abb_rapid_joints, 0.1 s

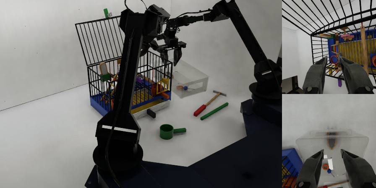R joints -3 49 -29 -2 72 6, 542 -312 71, -2 -2 -100, -12 -99 2, 44. L joints -48 38 -30 38 89 -43, 429 2 226, 39 48 -79, -4 -84 -54, 28. Camera -485 553 668, 72 -48 -50, -56 -83 0
T_ROB_R: MoveAbsJ [-2.6,49.0,-29.4,-2.0,71.8,6.1], vmax, fine, tool0;
T_ROB_R: g_MoveTo 43.7;
T_ROB_L: MoveAbsJ [-47.8,38.0,-29.6,37.5,89.5,-42.5], vmax, fine, tool0;
T_ROB_L: g_MoveTo 28.4;

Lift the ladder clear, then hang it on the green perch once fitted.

T_ROB_R: g_MoveTo 44.5;
T_ROB_L: MoveAbsJ [-49.9,43.3,-36.9,41.0,98.2,-43.4], vmax, fine, tool0;
T_ROB_L: g_MoveTo 27.1;
